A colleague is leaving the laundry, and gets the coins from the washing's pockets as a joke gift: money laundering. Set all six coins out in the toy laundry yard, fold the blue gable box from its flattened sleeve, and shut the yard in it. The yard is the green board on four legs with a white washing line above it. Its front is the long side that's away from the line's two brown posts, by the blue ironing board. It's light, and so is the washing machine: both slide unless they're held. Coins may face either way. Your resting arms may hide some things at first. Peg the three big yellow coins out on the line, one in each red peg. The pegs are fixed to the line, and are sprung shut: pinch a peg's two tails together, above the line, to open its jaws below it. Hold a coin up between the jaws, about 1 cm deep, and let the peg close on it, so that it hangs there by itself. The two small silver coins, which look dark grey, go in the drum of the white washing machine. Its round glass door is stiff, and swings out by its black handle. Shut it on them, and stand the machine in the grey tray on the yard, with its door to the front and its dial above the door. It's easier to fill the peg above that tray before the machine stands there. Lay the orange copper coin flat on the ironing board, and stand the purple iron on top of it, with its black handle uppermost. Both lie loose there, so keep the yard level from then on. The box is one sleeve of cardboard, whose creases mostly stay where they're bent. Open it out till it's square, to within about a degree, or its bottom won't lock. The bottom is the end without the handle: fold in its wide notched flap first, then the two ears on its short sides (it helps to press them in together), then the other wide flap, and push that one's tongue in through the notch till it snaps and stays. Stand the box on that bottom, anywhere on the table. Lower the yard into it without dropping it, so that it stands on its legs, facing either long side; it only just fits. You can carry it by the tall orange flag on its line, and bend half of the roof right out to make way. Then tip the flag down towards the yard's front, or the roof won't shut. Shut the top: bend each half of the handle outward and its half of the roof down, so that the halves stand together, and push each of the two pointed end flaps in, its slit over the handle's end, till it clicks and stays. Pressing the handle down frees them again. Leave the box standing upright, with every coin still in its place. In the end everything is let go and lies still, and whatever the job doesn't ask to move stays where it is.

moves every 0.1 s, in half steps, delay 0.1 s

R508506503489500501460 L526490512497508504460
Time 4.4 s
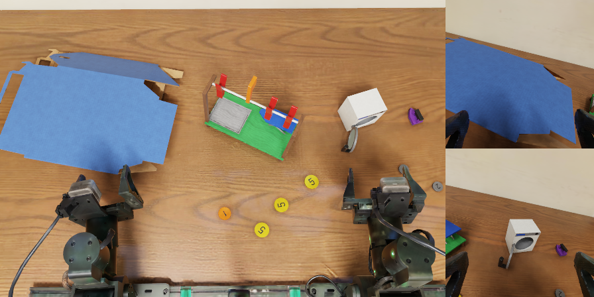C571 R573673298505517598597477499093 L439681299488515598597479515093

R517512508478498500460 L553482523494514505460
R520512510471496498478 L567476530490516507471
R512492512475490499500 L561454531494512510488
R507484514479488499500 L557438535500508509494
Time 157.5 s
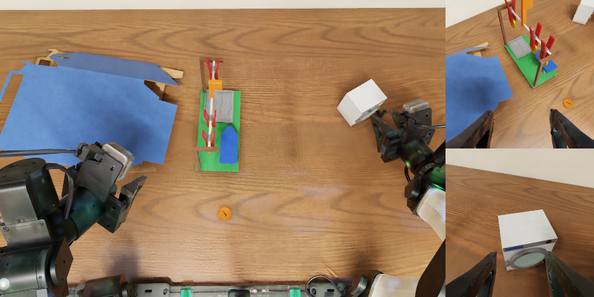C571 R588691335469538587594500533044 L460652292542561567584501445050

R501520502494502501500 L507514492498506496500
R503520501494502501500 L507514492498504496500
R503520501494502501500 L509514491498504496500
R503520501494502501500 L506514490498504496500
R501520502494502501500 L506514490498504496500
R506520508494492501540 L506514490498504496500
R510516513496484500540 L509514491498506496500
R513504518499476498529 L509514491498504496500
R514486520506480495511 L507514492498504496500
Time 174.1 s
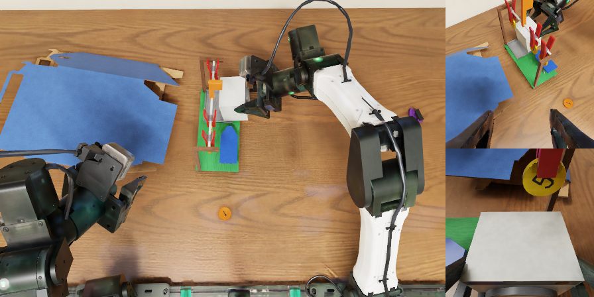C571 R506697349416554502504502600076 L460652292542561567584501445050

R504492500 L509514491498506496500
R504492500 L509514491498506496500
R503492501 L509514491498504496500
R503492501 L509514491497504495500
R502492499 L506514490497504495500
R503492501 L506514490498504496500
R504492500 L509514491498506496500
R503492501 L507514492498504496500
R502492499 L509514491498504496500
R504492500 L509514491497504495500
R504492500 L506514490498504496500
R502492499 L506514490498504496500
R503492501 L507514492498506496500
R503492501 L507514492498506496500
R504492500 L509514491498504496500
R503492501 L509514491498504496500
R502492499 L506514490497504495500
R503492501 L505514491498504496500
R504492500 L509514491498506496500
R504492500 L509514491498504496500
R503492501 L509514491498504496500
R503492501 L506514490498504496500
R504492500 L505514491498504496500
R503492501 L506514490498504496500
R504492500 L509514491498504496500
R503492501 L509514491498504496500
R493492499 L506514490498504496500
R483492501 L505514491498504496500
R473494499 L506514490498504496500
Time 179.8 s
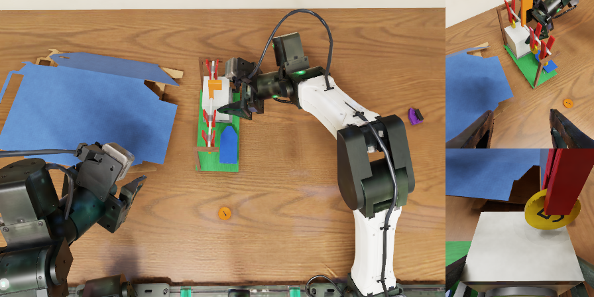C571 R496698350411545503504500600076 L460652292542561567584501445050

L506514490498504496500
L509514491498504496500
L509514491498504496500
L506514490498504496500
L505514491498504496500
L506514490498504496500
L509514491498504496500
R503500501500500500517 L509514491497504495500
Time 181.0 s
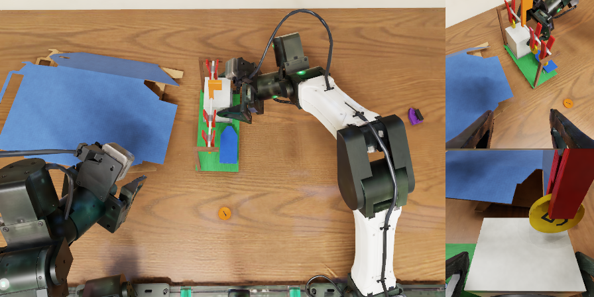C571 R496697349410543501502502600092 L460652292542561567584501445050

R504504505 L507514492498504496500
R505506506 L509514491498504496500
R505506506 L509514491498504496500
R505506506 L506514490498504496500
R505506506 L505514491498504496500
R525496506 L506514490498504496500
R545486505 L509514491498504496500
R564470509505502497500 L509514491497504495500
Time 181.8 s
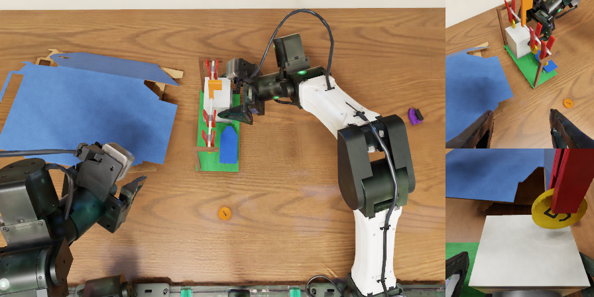C571 R498698348410544500503505600092 L460652292542561567584501445050

R571448510513500500500 L506514490498504496500
R581418508521496501500 L506514490498504496500
R589390506527494505500 L507514492498506496500
R573386490535496503500 L509514491498506496500
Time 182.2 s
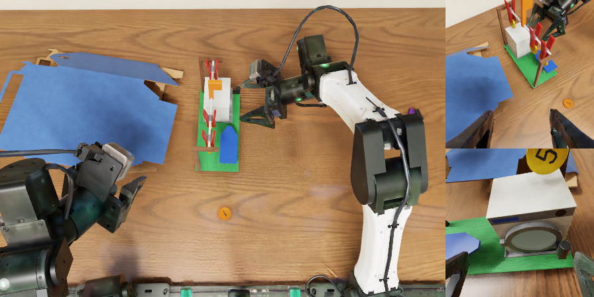C571 R512698346412547497506518598092 L460652292542561567584501445050

R553400468538498500500 L509514491498504496500
R534426446529498495500 L507514492498504496500
R518458430518500491500 L506514490498504496500
R507482421511504486500 L506514490498504496500
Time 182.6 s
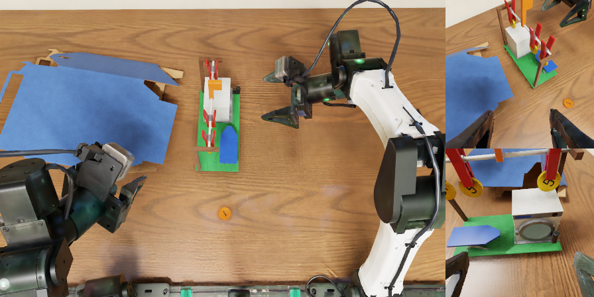C571 R521686340411546503507507599092 L460652292542561567584501445050

R506492420509506482500 L507514492498504496500
R504492420507510481500 L509514491498504496500
R500494420507510481500 L509514491498504496500
R498498417502510481500 L506514490498504496500
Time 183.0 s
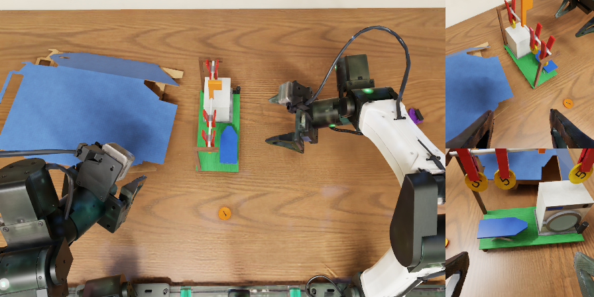C571 R523686326414550507510505599092 L460652292542561567584501445050

R496500418502512481500 L505514491498504496500
R495504420502512481500 L506514490498504496500
R495506420501512479500 L509514491498504496500
R489512426501514479500 L509514491498504496500
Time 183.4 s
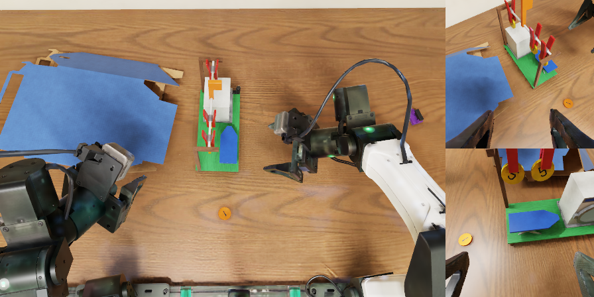C571 R522686311418556509514505599092 L460652292542561567584501445050

R482518429502514481500 L506514490498504496500
R478522431502516481500 L505514491498504496500
R471530439500518480500 L506514490498504496500
R464534446499518483500 L509514491497504495500
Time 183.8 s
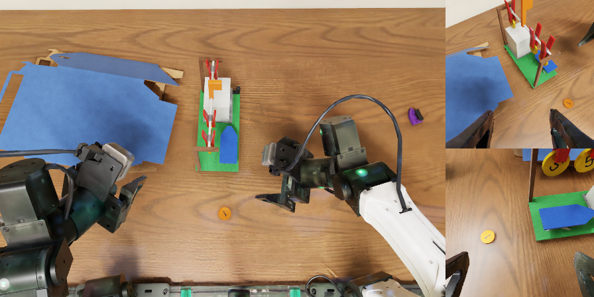C571 R517689297422562511517503599092 L460652292542561567584501445050

R463538454499520483500 L509514491498504496500
R461542459499522483500 L509514491498506496500
R459540464499522485500 L506514490498504496500
R459540469499524485500 L506514490498504496500
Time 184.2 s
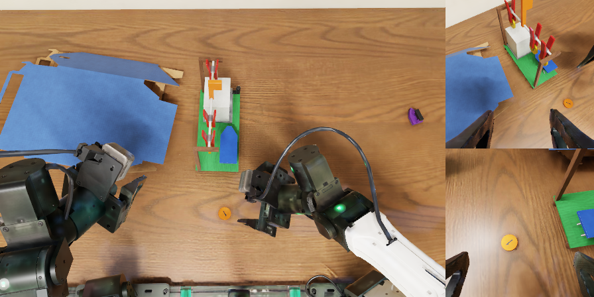C571 R508695286426567512518503598092 L460652292542561567584501445050

R465548486500522487500 L507514492497504495500
R471554505502520490500 L509514491498504496500
R482556513502518490500 L509514491498504496500
R487546510503514492500 L506514490498504496500
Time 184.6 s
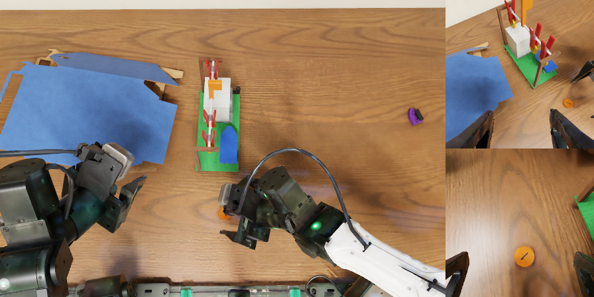C571 R500703282430570514523503597092 L460652292542561567584501445050

R489534510506510493500 L505514491496504497500
R494522507506508495500 L506514490498504496500
R499520507505508496500 L509514491498504496500
R499516507505506497500 L509514491498504496500
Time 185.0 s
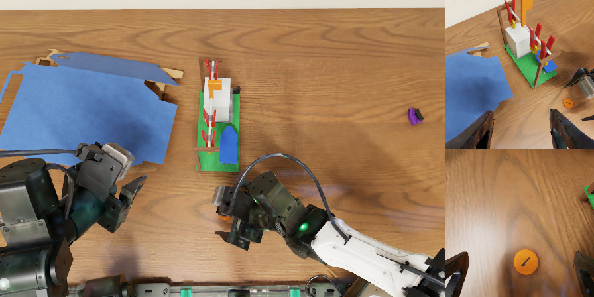C571 R498708283432571516526504596092 L460652292542561567584501445050

R501518506505506497500 L506514490498504496500
R501518506507504497500 L505514491498504496500
R501518506507504497500 L506514490498504496500
R501518506507504497500 L509514491498504496500
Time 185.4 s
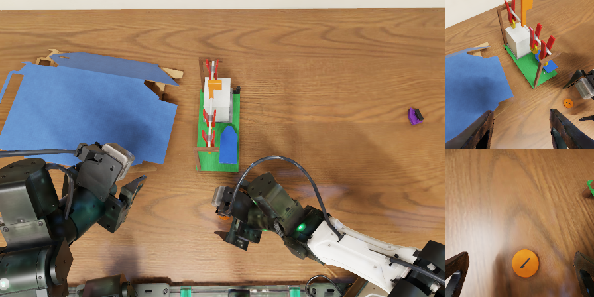C571 R498711283432571516527504596092 L460652292542561567584501445050

R502512504507504497500 L509514491498504496500
R502508504507504497500 L506514490498504496500
R501502506505504497500 L505514491498504496500
R501500506505504497500 L506514490498504496500
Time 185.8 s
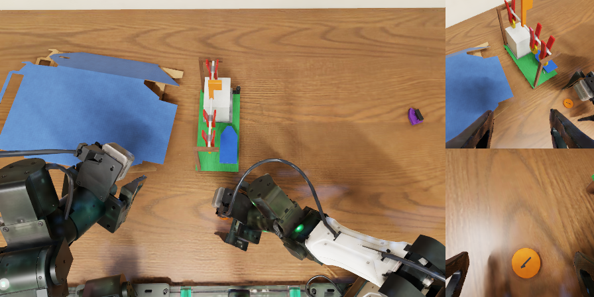C571 R498713283432572516527504596092 L460652292542561567584501445050

R501498506506504499500 L509514491498504496500
R499498507508504498500 L509514491497504495500
R501498506508504498500 L506514490498504496500
R501498506508504498500 L506514490498504496500
R501498506506504499500 L507514492498506496500
R499496507506502499500 L509514491498504496500
R499496507506502499500 L509514491498504496500
R499496507506502499500 L506514490497504495500
R499496507506502499500 L505514491498504496500
R499496507506502499500 L509514491498506496500
R499496507506502499500 L509514491498504496500
R499496507506502499500 L509514491498504496500
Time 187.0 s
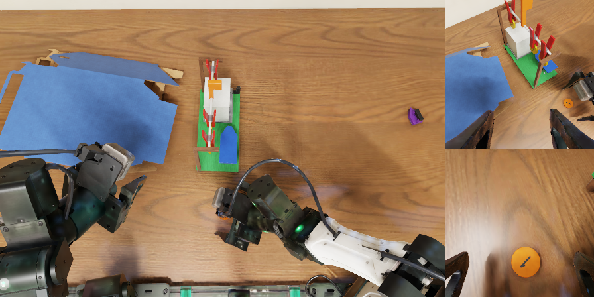C571 R499714283433572517528503596092 L460652292542561567584501445050

R497496504 L506514490498504496500
R498498501 L505514491498504496500
L506514490498504496500
L509514491498504496500
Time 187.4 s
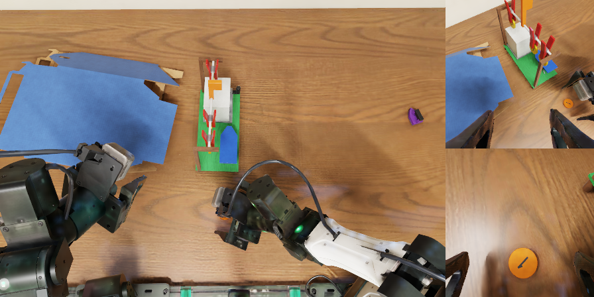C571 R498714283433572519529502596092 L460652292542561567584501445050

L509514491498504496500
L506514490498504496500
L505514491498504496500
L506514490498504496500
L509514491498504496500
L507514492498504496500
R501506502500500500493 L506514490498504496500
R501514502500500500493 L506514490498504496500
R503518501499500498486 L509514491498506496500
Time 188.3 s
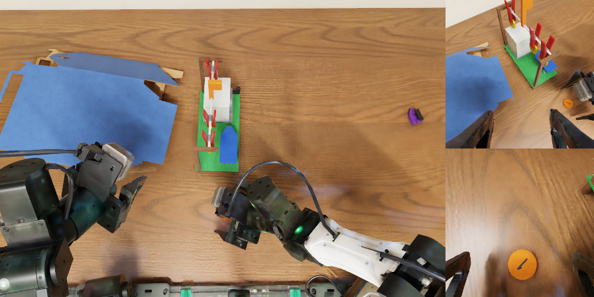C571 R498713284432571520529500596088 L460652292542561567584501445050

R507526497498500496486 L509514491498504496500
R506526499498500496486 L507514492498504496500
R506522499496500497486 L506514490498504496500
R506524499496500497486 L506514490498504496500
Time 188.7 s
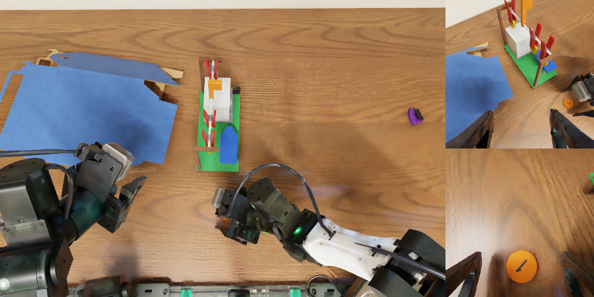C571 R498716284432571520529500596067 L460652292542561567584501445050

R504522500499500498488 L507514492498504496500
R506520499496500497494 L507514492498504496500
R505516497 L507514492498504496500
R504510500 L506514490498504496500
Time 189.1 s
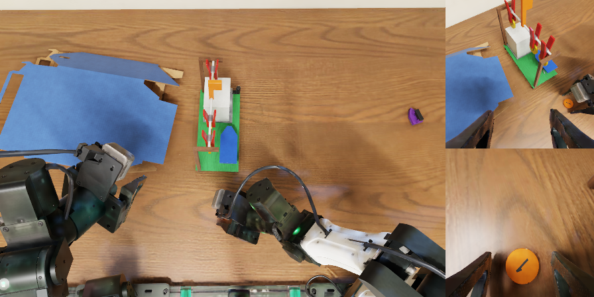C571 R498718284432571520529500596053 L460652292542561567584501445050

R504510500 L506514490498504496500
R504508500 L509514491498506496500
R504508500 L509514491498506496500
R504508500 L509514491498504496500
R504508500 L509514491498504496500
R504508500 L506514490498504496500
R502508499 L505514491498504496500
R502506499 L506514490498504496500
R501506497 L509514491498504496500
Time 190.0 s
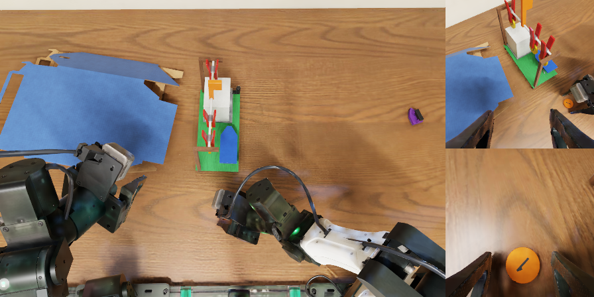C571 R498718283432571520529501596053 L460652292542561567584501445050

R501506497 L507514492498504496500
R501506497 L506514490498504496500
R501506497 L506514490498504496500
R501506497 L507514492498506496500
R502506499 L509514491498504496500
R502504499 L509514491498504496500
R502504499 L506514490497504495500
R502504499 L505514491498504496500
R502504499 L509514491498506496500
R502504499 L509514491498504496500
R502504499 L509514491498504496500
R502504499 L506514490498504496500
R502504499 L505514491498504496500
R502504499501500497495 L506514490498504496500
R502504499501500497495 L509514491498504496500
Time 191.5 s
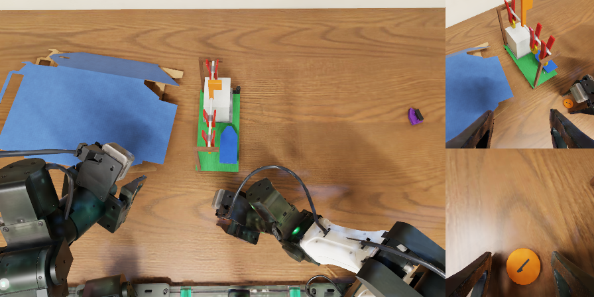C571 R498718283432571519528501596052 L460652292542561567584501445050

R503504501501500497490 L509514491498504496500
R504504503501502497490 L506514490498504496500
R504504503501502497490 L505514491498504496500
R504504503501502497490 L506514490498504496500
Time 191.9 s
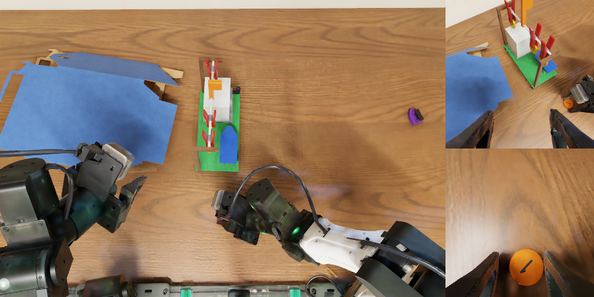C571 R498718283431570518527502596039 L460652292542561567584501445050

R504504503501502497490 L509514491498504496500
R504504505503504496490 L509514491498504496500
R504504505503504496490 L506514490498504496500
R506504504502504495490 L505514491498504496500
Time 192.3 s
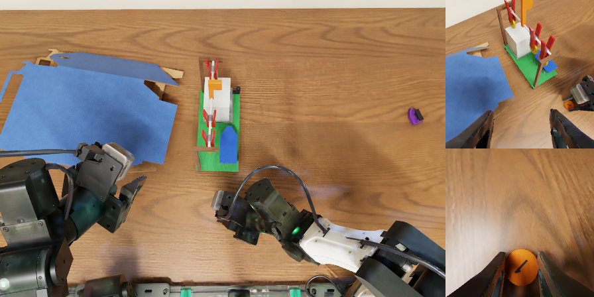C571 R497718283431570517526502596029 L460652292542561567584501445050

R507504506502504495495 L506514490498504496500
R505504506503504496495 L509514491498504496500
R505504506503504496495 L509514491498504496500
R507504506503504496505 L506514490498504496500
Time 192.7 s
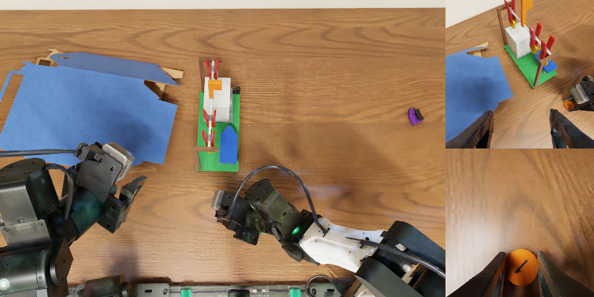C571 R497718283431570517526502596029 L460652292542561567584501445050

R507504506 L505514491498504496500
R507504506 L506514490498504496500
R506504504 L509514491498504496500
R506504504 L509514491497504495500
R527468501 L506514490498504496500
R549430497 L506514490498504496500
R563400517505494502500 L507514492498506496500
R556384544512482512500 L509514491498504496500
R544384570515468517500 L509514491498504496500
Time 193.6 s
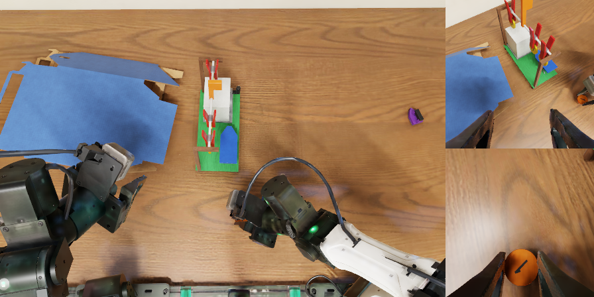C571 R510713281438577514530507595029 L460652292542561567584501445050

R533380584520454524500 L506514490498504496500
R517394587523452525500 L505514491498504496500
R504416584524456522500 L506514490498504496500
R498430576523462520500 L509514491498504496500
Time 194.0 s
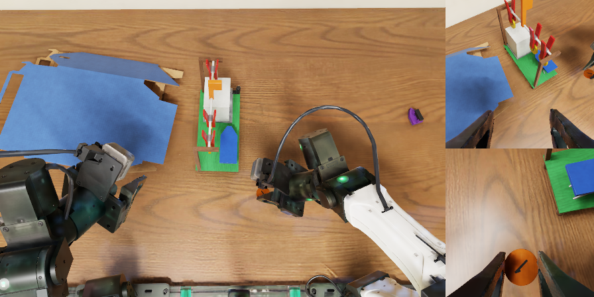C571 R519701294435576504518510598029 L460652292542561567584501445050

R492440581521472517500 L509514491498504496500
R487446590520480515500 L506514490498504496500
R485452589519486511500 L505514491498504496500
R471462584513492509500 L506514490498504496500
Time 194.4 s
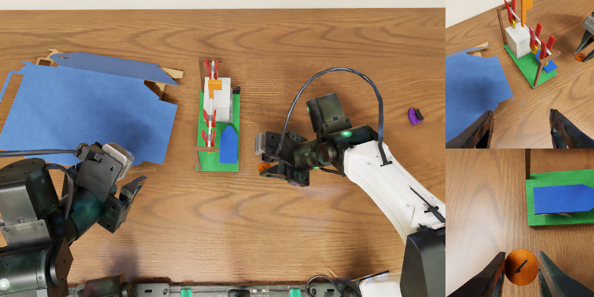C571 R520695308431573499505506600029 L460652292542561567584501445050

R458470580513494509500 L509514491498504496500
R462476556508496507500 L509514491498504496500
R453482531508498507500 L506514490498504496500
R442482518508498507500 L505514491498504496500
